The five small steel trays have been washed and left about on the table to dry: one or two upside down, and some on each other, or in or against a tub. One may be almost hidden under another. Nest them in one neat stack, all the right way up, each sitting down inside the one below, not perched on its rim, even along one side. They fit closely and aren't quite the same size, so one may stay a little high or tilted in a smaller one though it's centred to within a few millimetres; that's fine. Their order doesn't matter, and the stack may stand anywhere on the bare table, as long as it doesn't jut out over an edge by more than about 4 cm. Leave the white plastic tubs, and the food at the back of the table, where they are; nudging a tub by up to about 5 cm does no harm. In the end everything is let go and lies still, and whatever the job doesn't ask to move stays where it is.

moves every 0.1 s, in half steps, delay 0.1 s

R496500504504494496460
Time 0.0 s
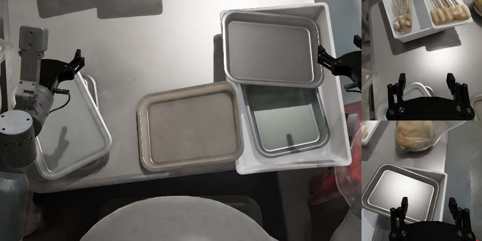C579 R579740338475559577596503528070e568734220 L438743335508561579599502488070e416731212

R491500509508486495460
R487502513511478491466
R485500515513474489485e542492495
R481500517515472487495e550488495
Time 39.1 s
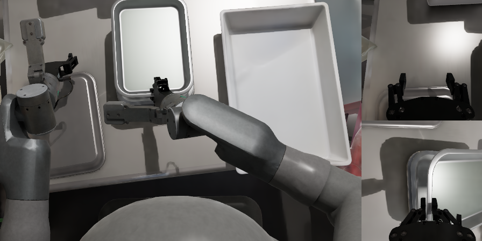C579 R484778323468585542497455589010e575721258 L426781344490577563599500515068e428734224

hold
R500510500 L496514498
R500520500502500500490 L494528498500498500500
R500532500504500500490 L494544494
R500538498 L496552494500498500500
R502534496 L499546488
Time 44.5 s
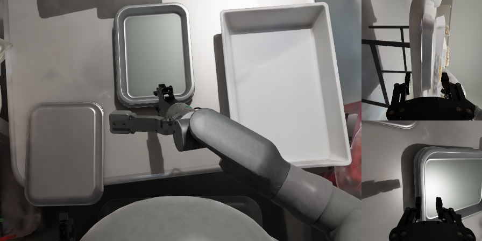C579 R487779319468584544497452588026e575726249 L434793253485519597500402519052e432707162

hold
hold
R518494503500496504500 L497500512
R536486506500492506500 L495502522
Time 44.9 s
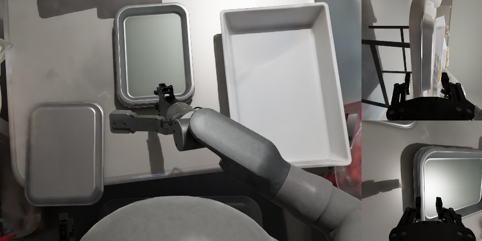C579 R487779319468583545497452588026e575726249 L434793253485519597500402519052e432707161

R569484515499492510500 L491502538
R583480516499490514500 L489502545
R605480521501490514500 L487500549
R611480523501488514500 L489498547
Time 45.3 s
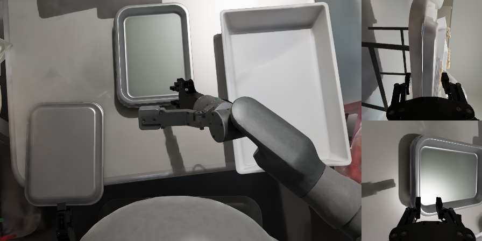C579 R498774321455580540494452588026e588722244 L432794260485519597500402519052e432710164

R617482524501488512500 L491488538504502500481
R619484526501490512500 L494478528506502500481
R621488526501490514500 L497464516508500501487
R621490526501490514500 L499450510510500501500
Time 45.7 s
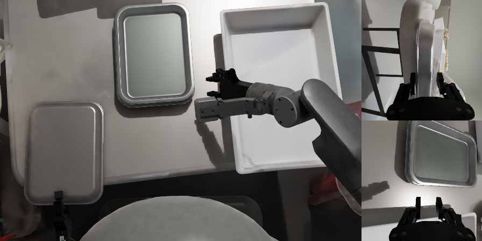C579 R519769325442573535490451587026e603715238 L430792266485517597500401517035e431711165

R619492524501490512500e535470482 L501438508512500501500
R615492524501490512500e523478489 L501430510514500501500
R607492521501490514500 L499424516516500501493
R603492521501490514500 L499424520518502501493
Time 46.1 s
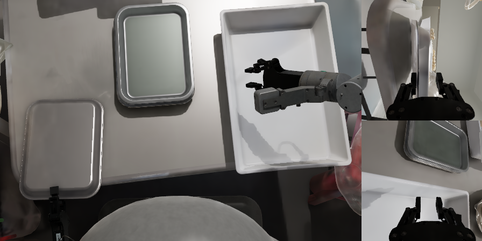C579 R540767329430565529487449585026e610709236 L430780269485508598500400508032e431708162

R589488522503490514500 L498424526518502501500
R577488523503492514500 L500428530518500501500
R557490518501494510500 L502430536518500501493
R541492517501496508500 L501432542518500501493
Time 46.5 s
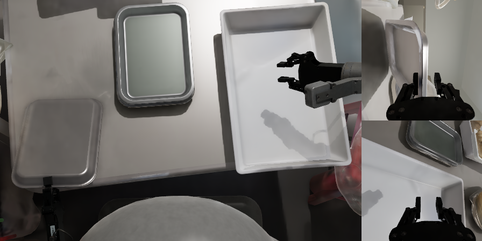C579 R556765331422557524486446583026e611707239 L430765274485496599500400496026e430706161

R519494509 L499434548518500501500
R508498507 L499436552518500501500
L499446546516500501500
L499456542514500501500
